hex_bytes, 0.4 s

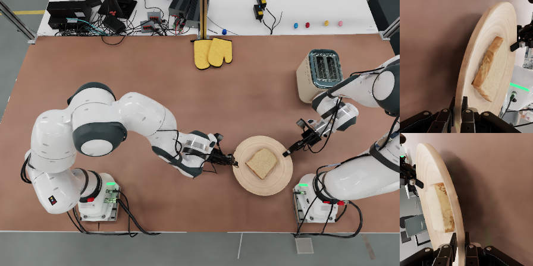R 421 1003 248, -71 53 -46, 50 85 20, 15. L 159 1005 200, 82 54 -19, 55 -84 -1, 12. Camera 1047, -2 94 34, 100 2 0

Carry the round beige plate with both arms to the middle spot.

7B45CD69F800800800FFF7BAA3569D8088007FDFF0
